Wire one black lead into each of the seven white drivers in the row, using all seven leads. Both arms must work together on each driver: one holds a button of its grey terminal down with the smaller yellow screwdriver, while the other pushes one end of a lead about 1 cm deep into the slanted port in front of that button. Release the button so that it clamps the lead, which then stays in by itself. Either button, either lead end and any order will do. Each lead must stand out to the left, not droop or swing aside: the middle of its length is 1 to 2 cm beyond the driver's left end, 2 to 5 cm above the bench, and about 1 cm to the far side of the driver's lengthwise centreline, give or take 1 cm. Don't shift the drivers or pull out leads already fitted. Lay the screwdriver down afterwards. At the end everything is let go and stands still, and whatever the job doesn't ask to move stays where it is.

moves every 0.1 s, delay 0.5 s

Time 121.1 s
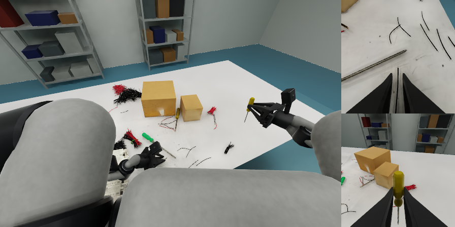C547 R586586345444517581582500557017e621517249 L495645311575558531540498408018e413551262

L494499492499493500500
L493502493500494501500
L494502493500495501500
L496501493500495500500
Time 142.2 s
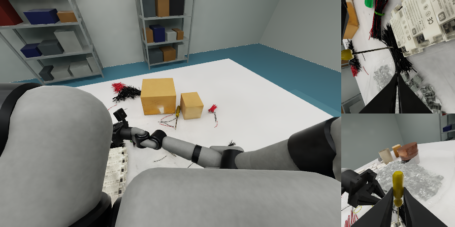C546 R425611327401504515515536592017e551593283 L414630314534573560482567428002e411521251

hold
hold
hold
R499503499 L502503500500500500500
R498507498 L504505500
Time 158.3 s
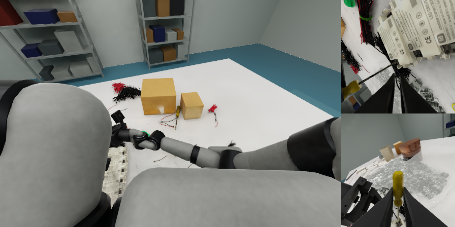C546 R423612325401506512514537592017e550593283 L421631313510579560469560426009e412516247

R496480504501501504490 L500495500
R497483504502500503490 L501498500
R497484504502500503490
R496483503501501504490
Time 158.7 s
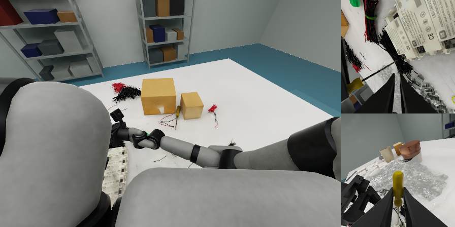C546 R423610325401506513514537592017e550593283 L421627313510579560469560426009e413513245

R496483503501501504490 L501501500
R496483503501501504490 L501501500
R498490503
R498493502
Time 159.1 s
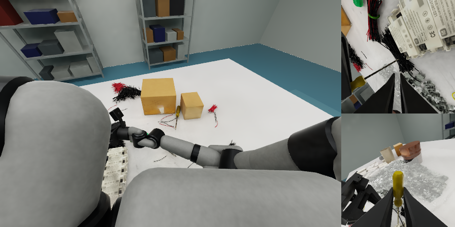C546 R423609325401506513514537592017e550593283 L421625313510579560469560426009e414512244

R498495501
R499496501
hold
hold
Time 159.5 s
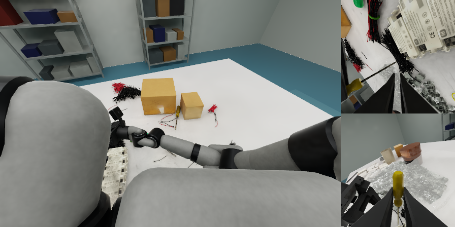C546 R423607325401505513514537592017e550593284 L421625313510579560469560426009e414512244

R500502501
R500502501
hold
R500496500 L500497500500500500510
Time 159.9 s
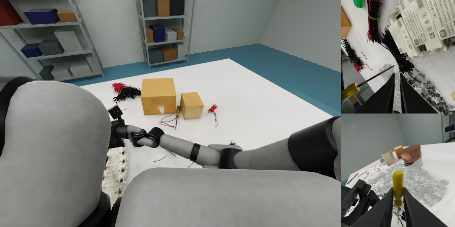C546 R422605326401503513514537592017e550592284 L421625313510579560469560426009e414512244

R500491500 L500492500500500500510
R500481500 L500481500500500500506
R501476500 L499473500
R501479500 L497476501
R501488500 L496484501
L499493501
R501504500 L500498501
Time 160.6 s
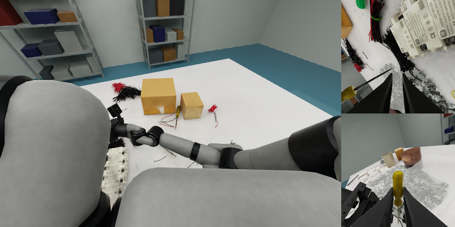C546 R422602326401502514514536592017e550592284 L421623313511580560469560426017e415510243

R501504500
R501504500 L499501502
R501504500
R501504500
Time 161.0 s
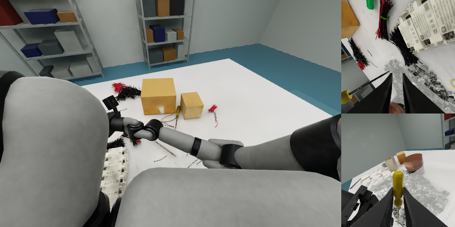C546 R422593326401502514513536592017e550590286 L421614312511580559469559426017e417504238

R501503500
R500502500
hold
hold
hold
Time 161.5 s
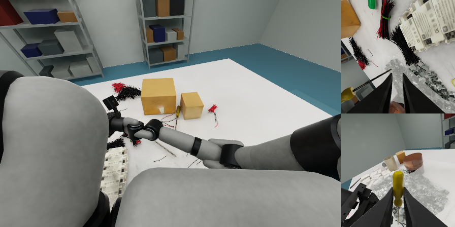C546 R422593326401502514513536592017e551590286 L421614313510580560469560426017e418504238

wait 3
B498504502
B495508504
B493513506
B491515507
B490516507
B490516507
B490516507
B490516507
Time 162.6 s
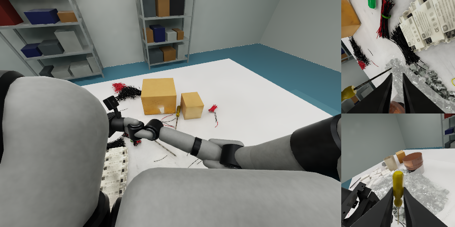C546 R421593325401503514514536592017e550590286 L420614312510580560470560426017e417504237

B490516507
B490516507
B490516507
B490516507
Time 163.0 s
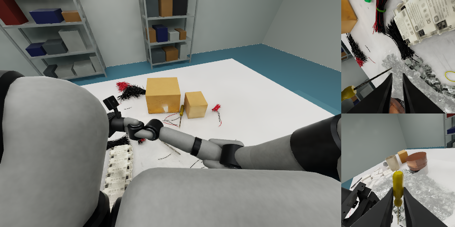C547 R420598328401503513513536592017e549595289 L420619315510580560470560426017e416508240

B490516507
B490516507
B490516507
B490516507
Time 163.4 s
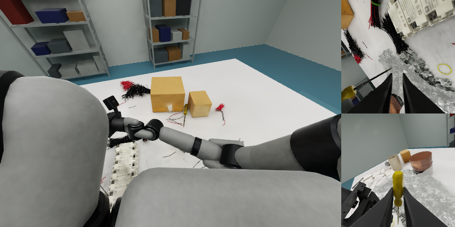C546 R421591326401503512512536592017e551588289 L421612313509580560471560425017e418501238

B490516507
B490516507
B490516507
B490515507
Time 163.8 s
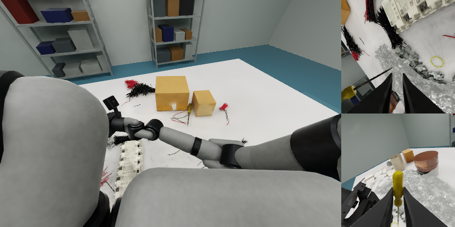C546 R422593326401503511511536592017e551590290 L421614313509580560471560425017e420503238

B490515507
B490515507
B490516507
B490516507
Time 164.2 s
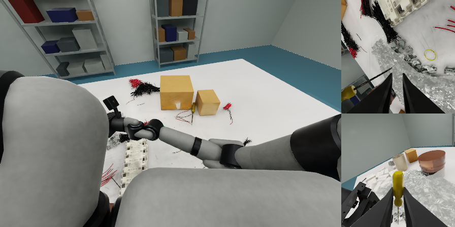C546 R422593326401503512512536592017e551589288 L421613313510580560470560425017e419503237

B490516507
B490516507
B490516507
B490516506
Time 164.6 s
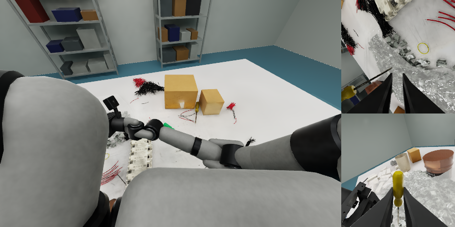C547 R421594328401503514514536592017e550591287 L420615315511580560469560426017e416504240

B490516507
B490516507
B490516507
B490516507
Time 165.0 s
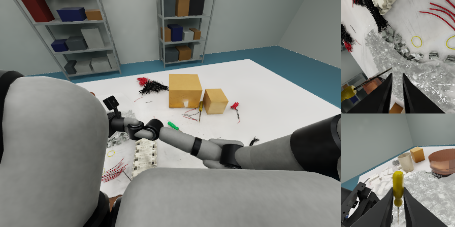C546 R423589326401503513513536592017e551586287 L422610313510580560470560426017e419499237

B493512505
B495508503
hold
hold
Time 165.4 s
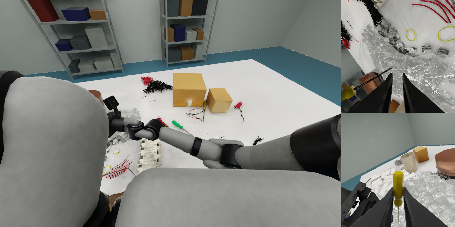C547 R421594326401503513513536592017e550591288 L420615313510580560470560425017e418505238

hold
hold
R508502503 L508501503499499498500
R515502506500501500490 L515502506499499496500
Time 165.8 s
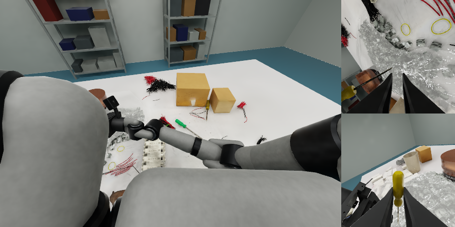C547 R422593326401503513514536592017e551590287 L421614313510580560470560426017e418504238

R525503511501503499490 L527501513498500494500
R531503513501503499490 L534501517497499492500
R534504515501504498490 L538500519498499491500
R535505516501504498490 L536501518498499492500
R534505515500504498490 L536500518498499492500
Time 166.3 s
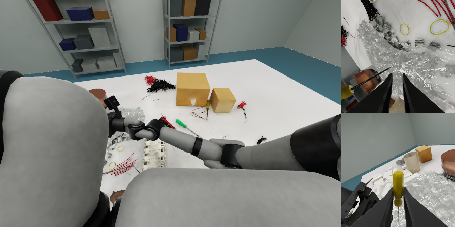C547 R425593327401503514514536592017e554590287 L424615313511580558472559424017e418504239

R534504515500504499490 L537500518497500491500
R524503511501503499490 L527500513498500494500
R524503510501503499490 L526500513499500494500
R529501512501503500490 L531501515498499492500
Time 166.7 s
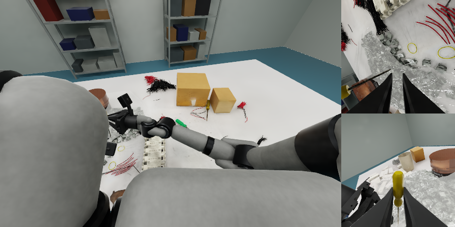C547 R438594332402504518518535592017e564590286 L437615319519582554481557420017e416507241

R533498516501504500490e523499492 L537501518497499491500
R525503511e517501492 L529501511498500494500
R523503507500502499490 L528501511498500494500
R527505507500502499490 L532502514497499492500
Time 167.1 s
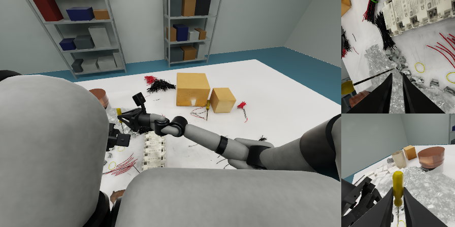C547 R448595336403506522523534591017e572589285 L447616324526582552487556418017e414511245

R533503513501503500490 L538501517497499491500
R525504510 L527503510497499494500
R524502508500502500490 L526503510497500494500e503511517
R528500509500503500490 L531503512497499492500e504513521
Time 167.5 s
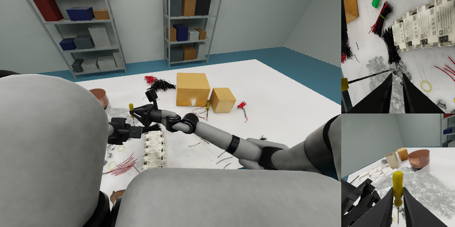C547 R460594341404507527528532590017e581587282 L459615329533581549494553416017e412517251

R533499514501503500490 L537497520499500492500
R524503509 L527495518500500494500
R524502509501502500490 L524500514499499494500
R528500510501503500490 L527504513497497494500
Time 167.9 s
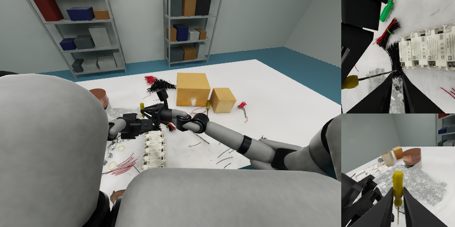C547 R470596345405508531532531590017e588585280 L471616334540579546501550413017e412522256

R534499513501504500490 L535503515497498492500
R524503508e511499491 L526504508498499494500
R523503508500502500490e510500491 L524506504498497495500
R526503508500502500490 L530506502497495494500
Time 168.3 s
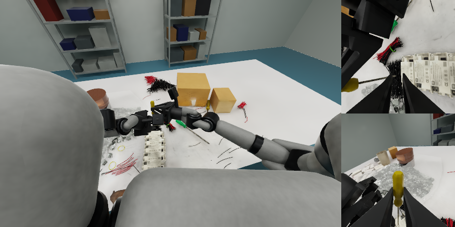C547 R482596349407509534536530588017e595581277 L484616339548577543507545411017e413529265

R534503512501503499490 L539506502497495492500
R524502508 L526504501498497494500
R522501504501502500490 L525505499498497495500
R527500504501503500490 L527506498497494495500
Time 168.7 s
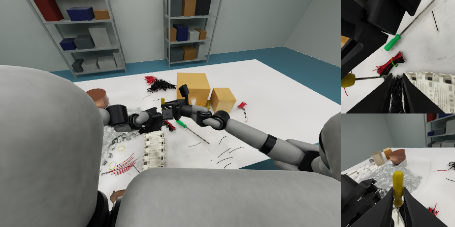C547 R493595354408509539540529587017e600578274 L495616342553575541513540409017e415535272

R534500507501504499490 L538507495496494493500
R525501504 L528505496498496494500
R523500498501502499490 L528504497498496494500
R529497496501504499490 L529507498497494494500
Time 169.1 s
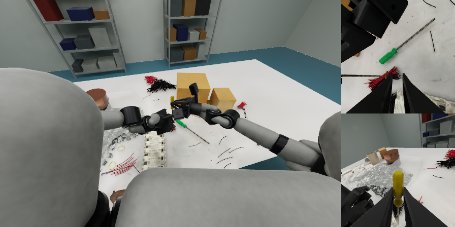C547 R503596358410510542544527586017e604576272 L506618341557572540520535408017e418542277

R535497496501505498490 L537508495497494493500
R526500498501504498490 L527506496498496495500
R526500497501504498490e512489487 L526506497497495496500
R530497496501504499490e513484485 L530506498497493495500e519541501
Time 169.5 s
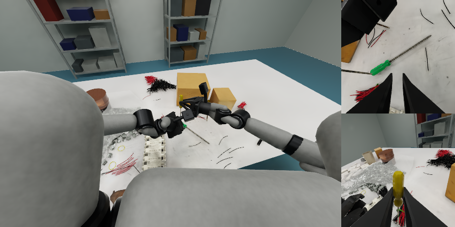C547 R515596359412511547548526584017e610570268 L519620339560569540529528409017e423552282

R536498495501505498490 L537508495496494493500e524549497
R526502496501504498490 L528507493497496494500
R525500496501503498490 L527505495498496495500
R529497495501504499490 L529507499498494495500
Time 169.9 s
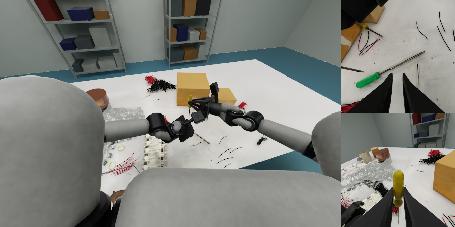C547 R525594358415513551552523582017e615564263 L530621337563567540536521409017e428561284

R536497495502505497490 L536508496496493493500e534546487
R526499496501503498490 L527505495497495495500e528542482
R526499496501503498490 L526508496498496496500
R531497495502504498490 L531511497497496495500
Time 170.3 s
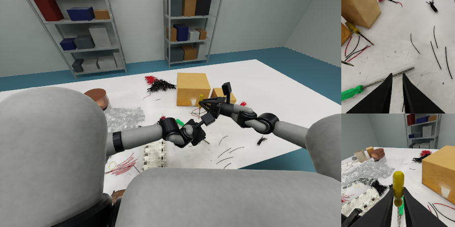C547 R536593357418514556557520579017e620556259 L542623334565564541543513411017e436576283

R537498494501505497490 L535511502497495494500e539530486
R523501495500503498490 L522508501499496496500e528526483
R523501495500503498490 L519513504
R529498495501504499490 L520521510
